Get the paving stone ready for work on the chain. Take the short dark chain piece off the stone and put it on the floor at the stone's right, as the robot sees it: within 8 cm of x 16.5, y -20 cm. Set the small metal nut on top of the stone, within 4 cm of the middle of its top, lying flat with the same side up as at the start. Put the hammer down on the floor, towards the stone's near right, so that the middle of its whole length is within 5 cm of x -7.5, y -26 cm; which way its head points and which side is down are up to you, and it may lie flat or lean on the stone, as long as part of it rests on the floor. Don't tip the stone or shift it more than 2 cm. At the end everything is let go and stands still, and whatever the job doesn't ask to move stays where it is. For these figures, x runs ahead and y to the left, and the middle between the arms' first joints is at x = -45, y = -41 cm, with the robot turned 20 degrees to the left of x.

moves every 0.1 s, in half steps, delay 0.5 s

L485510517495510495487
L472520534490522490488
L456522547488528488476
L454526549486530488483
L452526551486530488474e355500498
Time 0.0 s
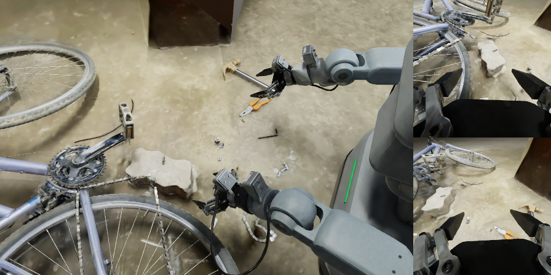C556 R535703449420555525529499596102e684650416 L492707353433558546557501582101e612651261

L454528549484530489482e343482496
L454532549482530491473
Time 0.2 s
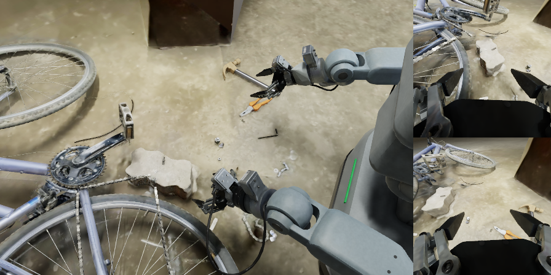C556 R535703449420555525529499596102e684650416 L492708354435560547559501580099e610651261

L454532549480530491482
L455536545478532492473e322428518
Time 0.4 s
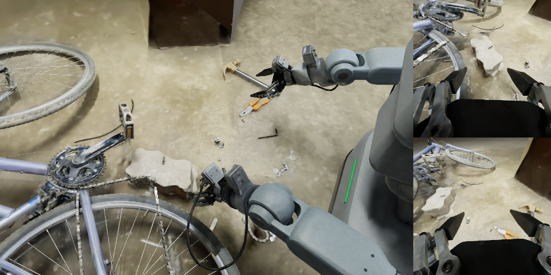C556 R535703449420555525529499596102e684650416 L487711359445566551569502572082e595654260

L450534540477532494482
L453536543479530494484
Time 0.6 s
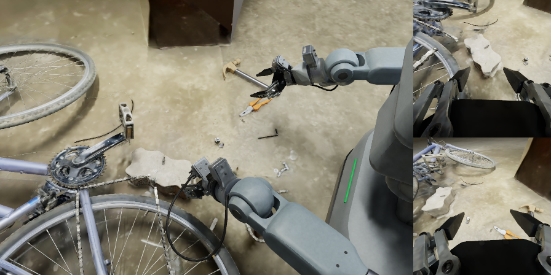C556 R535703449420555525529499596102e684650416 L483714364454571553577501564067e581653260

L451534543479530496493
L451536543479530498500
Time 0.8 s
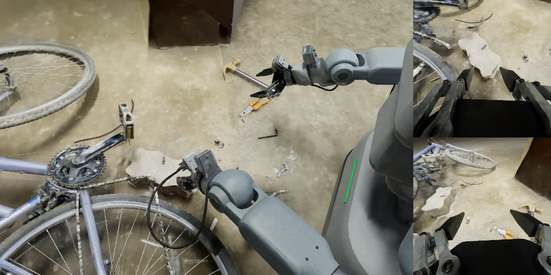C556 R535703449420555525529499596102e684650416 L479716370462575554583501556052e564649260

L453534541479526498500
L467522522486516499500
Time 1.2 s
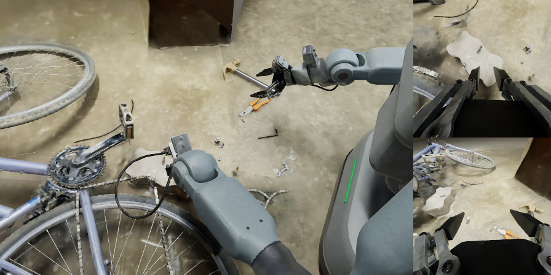C556 R535703449420555525529499596102e684650416 L471723379478584549593503536029e536638269

L478522522490514500500
L478516514490510500500
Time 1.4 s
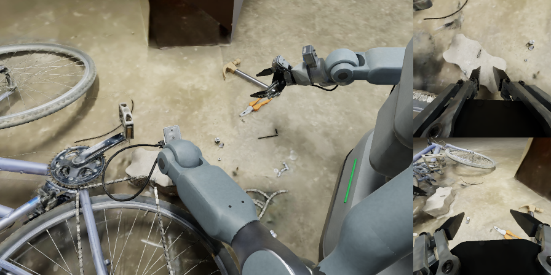C556 R535703449420555525529499596102e684650416 L467726384484588545597504525027e528636278

L484510503494504501500
L489508506
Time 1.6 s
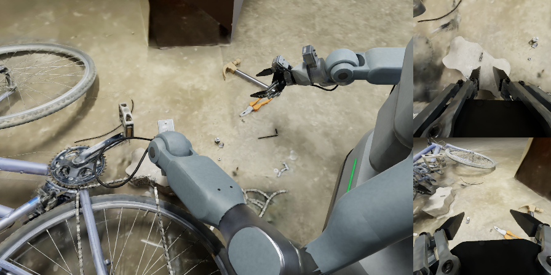C556 R535703449420555525529499596102e684650416 L464728387487590542598505520027e523633285

L493512505
L494514509
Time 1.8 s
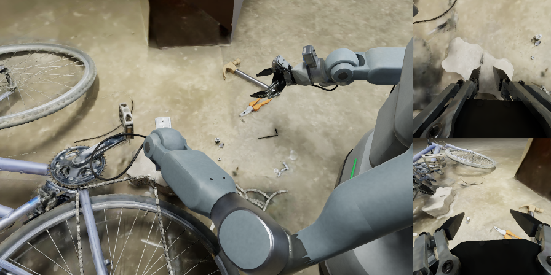C556 R535703449420555525529499596102e684650416 L462730389490591540599505515027e520631290

L494512509
L493512507e492490522
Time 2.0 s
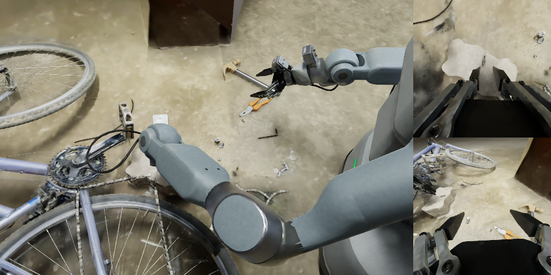C556 R535703449420555525529499596102e684650416 L460732391491592538599505512027e518630294

L494510509e492490522
L492508503
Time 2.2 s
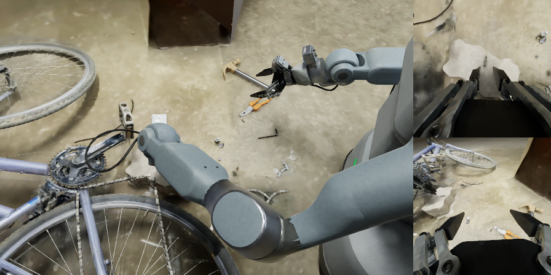C556 R535703449420555525529499596102e684650416 L459732391490592538599506512027e518630296

L496504503
hold
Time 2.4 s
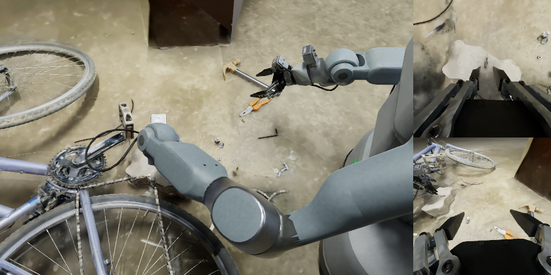C556 R535703449420555525529499596102e684650416 L459734392490592538599506512027e517630298

hold
hold
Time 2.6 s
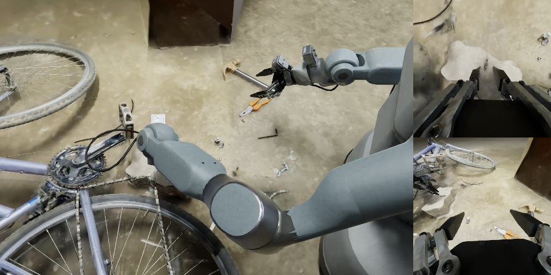C556 R535703449420555525529499596102e684650416 L458735393491592538599505512027e517629299

hold
hold
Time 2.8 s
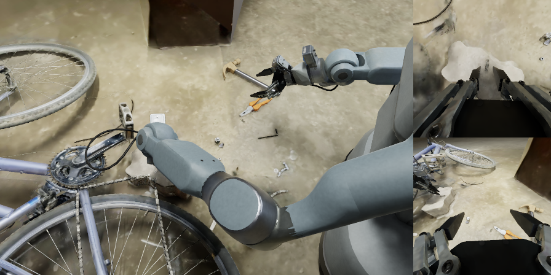C556 R535703449420555525529499596102e684650416 L458735393491592538599505512027e517629301

hold
hold
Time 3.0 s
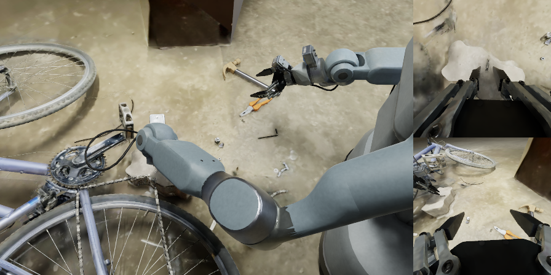C556 R535703449420555525529499596102e684650416 L458735393490592538599506512027e517629301

L501510504
L501518506
L503522504
L502524500
L502522498
L502518500
L500514498
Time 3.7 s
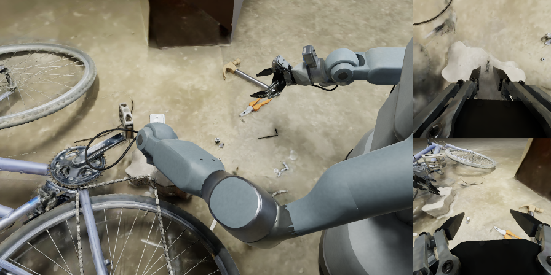C556 R535703449420555525529499596102e684650416 L458736394490592538599506511027e517629301

L500512498
L501508496500500498473
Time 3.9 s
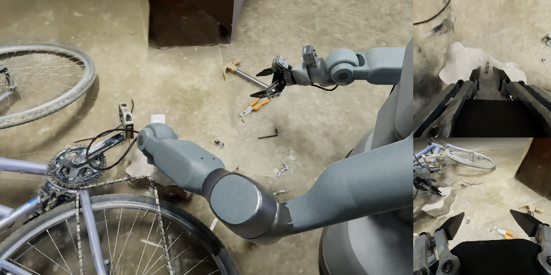C556 R535703449420555525529499596102e684650416 L458738395490592538599506511027e517630303

L504506497500500498473
L502502498498500500483
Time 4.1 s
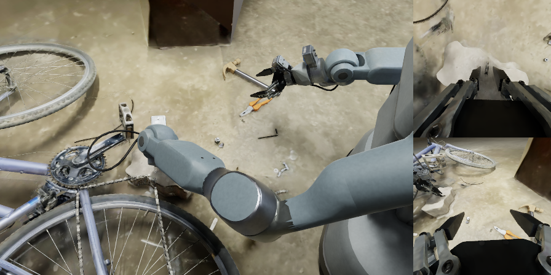C556 R535703449420555525529499596102e684650416 L458740395491592538599506511027e517630305

L500500500500500500491
L500502500500500500491
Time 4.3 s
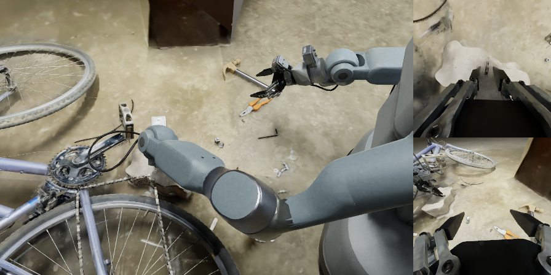C556 R535703449420555525529499596102e684650416 L458740395490592538599506511027e518631305

L500502500500500500491
L500488500
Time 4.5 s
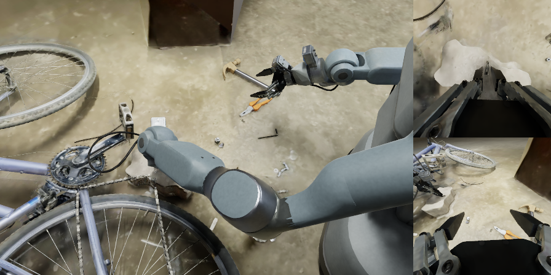C556 R535703449420555525529499596102e684650416 L458741395491592538599505511013e518631306

L500476500
L501460506
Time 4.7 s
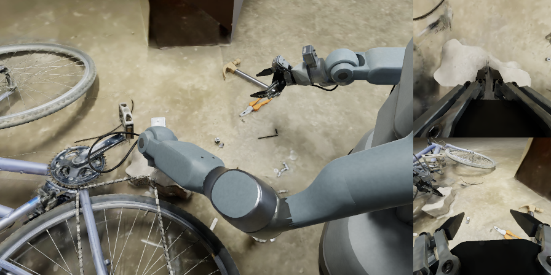C556 R535703449420555525529499596102e684650416 L458741395491592538599505511010e518631306

L501450514
L501464514e486478490
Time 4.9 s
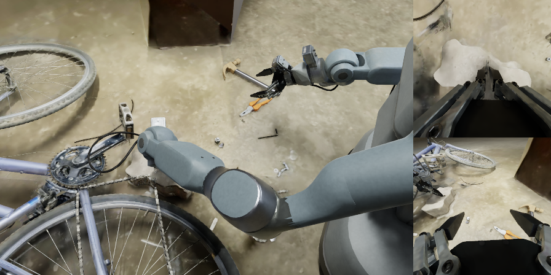C556 R535703449420555525529499596102e684650416 L458741395491592538599505511010e518631306

L497482509e489484496
L497498494
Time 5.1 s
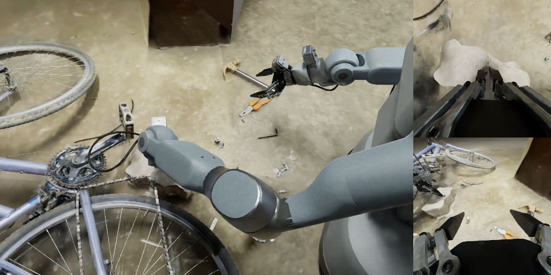C556 R535703449420555525529499596102e684650416 L458740395491592537599505511010e517630305

hold
hold
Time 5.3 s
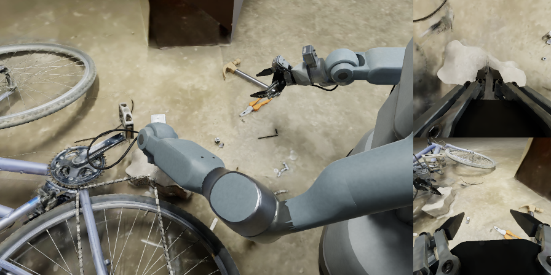C556 R535703449420555525529499596102e684650416 L459737395491593537599505511010e516629304

hold
hold
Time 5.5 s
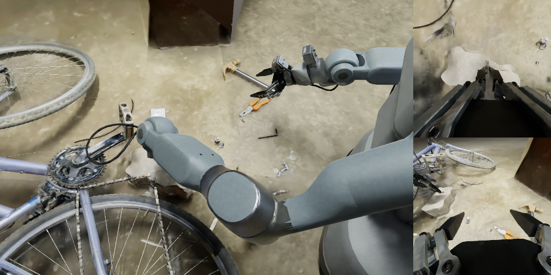C556 R535703449420555525529499596102e684650416 L459733397491592538599505511010e515627303

hold
hold
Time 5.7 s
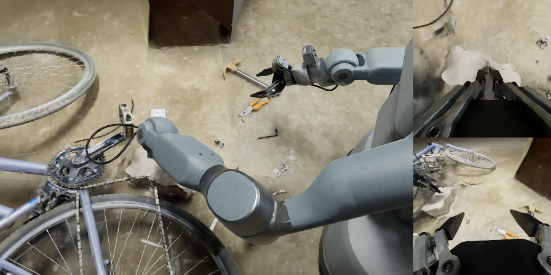C556 R535703449420555525529499596102e684650416 L459734396491592538599505511010e515627303

hold
L511512518502488500491
L525524534506476501491
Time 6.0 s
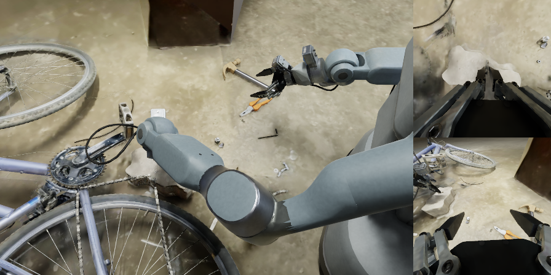C556 R535703449420555525529499596102e684650416 L458733396491592538599505511010e515627303

L546534553510470498491
L553538555512468498491
L549538556512466500491
L548542552510466500491e547552526
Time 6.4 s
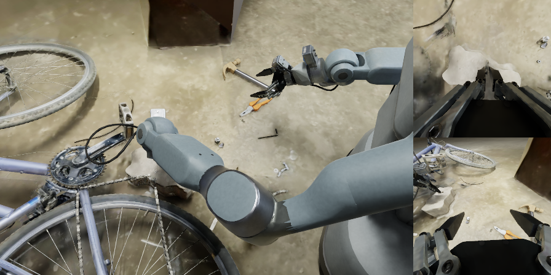C556 R535703449420555525529499596102e684650416 L458733396491592538599505511010e515627302

L548546550510466500491e545544533
L541546547509468503491
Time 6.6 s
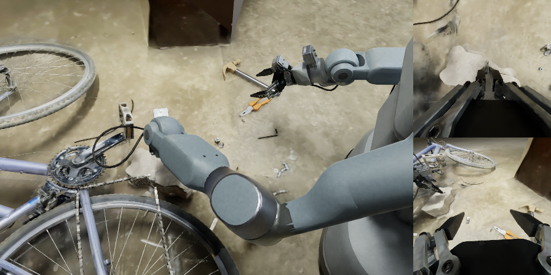C556 R535703449420555525529499596102e684650416 L460736400485591538597506523010e518631303

L540552540508470501491
L532546533508474501491
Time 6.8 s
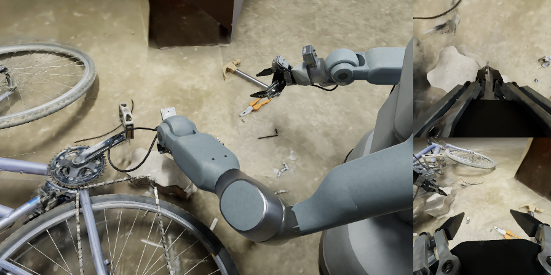C556 R535703449420555525529499596102e684650416 L463740405480590539594506535010e523637305

L524538520504478499491
L519534513502484500491e515506528
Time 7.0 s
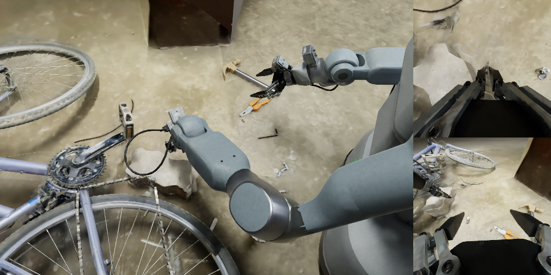C556 R535703449420555525529499596102e684650416 L468743410474588540588505547010e528643307

L512530510504488499491e504498524
L505526505500492502491
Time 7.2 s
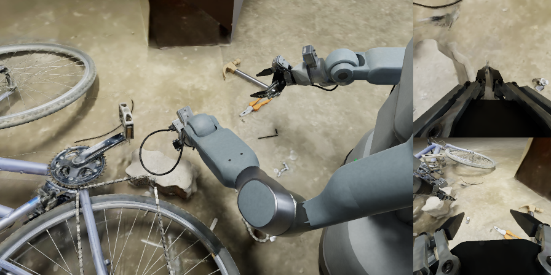C556 R535703449420555525529499596102e684650416 L471748415468586539583505556010e533647311

L505520505500494502491
L509516506500496500491
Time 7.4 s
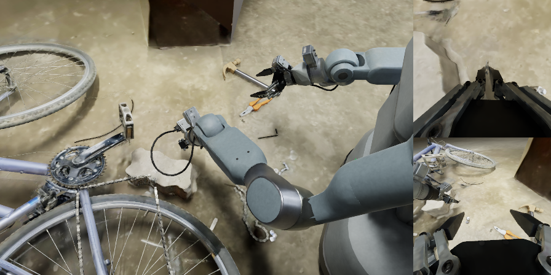C556 R535703449420555525529499596102e684650416 L474752418465585538578504563010e537650315

L506518501
L504518501e494492513
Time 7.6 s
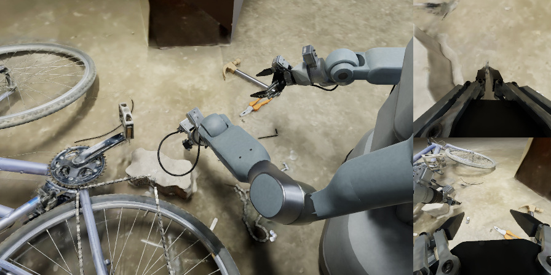C556 R535703449420555525529499596102e684650416 L476754420463585538574502567010e539651318

L505518503e490490512
L500514500
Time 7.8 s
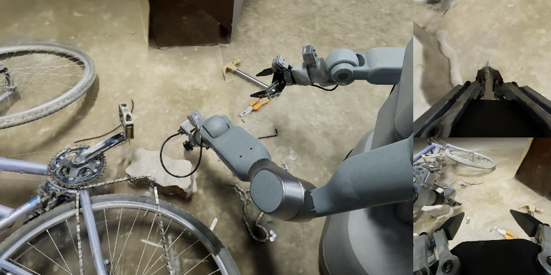C556 R535703449420555525529499596102e684650416 L475756420461585537572503569010e539651319

L500508500500500500517
L500502502502500500517
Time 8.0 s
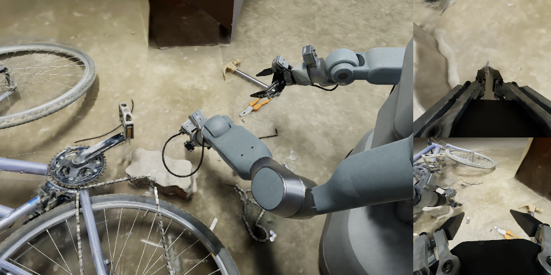C556 R535703449420555525529499596102e684650416 L476758421461584536571503570010e540651321

L501500504502500500514
L503500504500500500505
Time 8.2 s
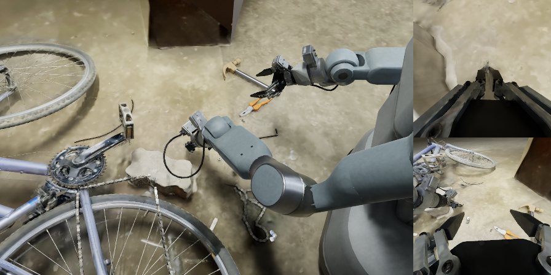C556 R535703449420555525529499596102e684650416 L477760421461585537571502571010e540651322

hold
hold
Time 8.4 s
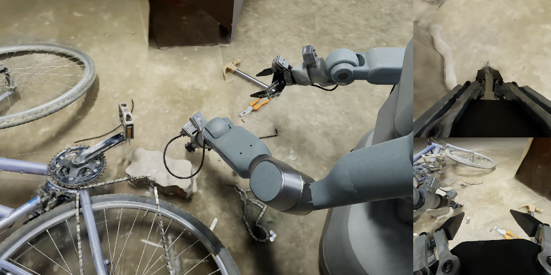C556 R535703449420555525529499596102e684650416 L477761420461585536571503570010e539650323

hold
hold
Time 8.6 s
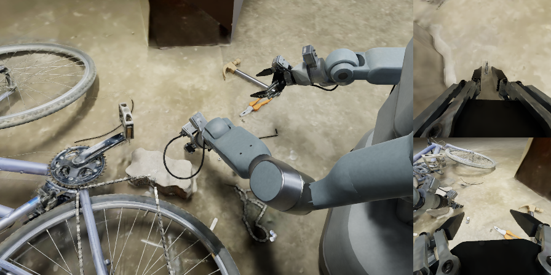C556 R535703449420555525529499596102e684650416 L477761421461584537571503570023e539650323

hold
hold
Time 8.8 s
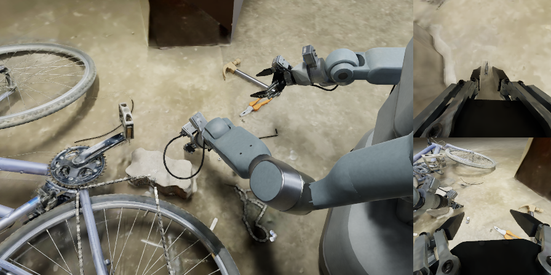C556 R535703449420555525529499596102e684650416 L477761421461584537571503570025e539650323

hold
hold
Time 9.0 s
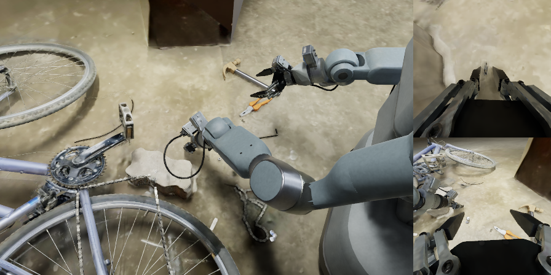C556 R535703449420555525529499596102e684650416 L477761421461584537571503570025e539650323

L513484494497504496500
L526466487495508495500
L547450481494514491500
L571446479492520487500
L577460478492520487500e467480443
L574476481492518491500e468476459
L568488473491520494500
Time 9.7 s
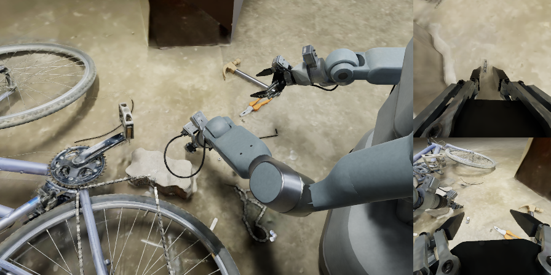C556 R535703449420555525529499596102e684650416 L478759419463586535572503569025e538650321

L548492485495512495500
L540502487495510495500
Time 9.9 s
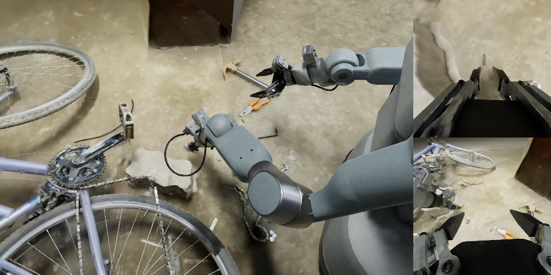C556 R535703449420555525529499596102e684650416 L483755416468588534576503565025e536649315

L544512484493510495500e477478496
L541516480493510495500e471474499
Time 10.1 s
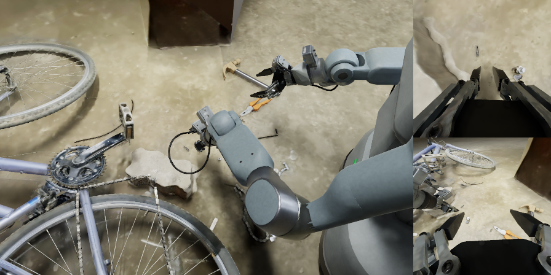C556 R535703449420555525529499596102e684650416 L491752414474591533580501561025e534648309

L526508485496510499500
L516506489498506498500
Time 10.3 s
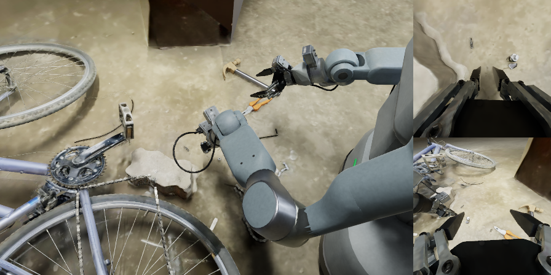C556 R535703449420555525529499596102e684650416 L496751412477592531583501556025e532647307

L515510493
L513512496e478478512
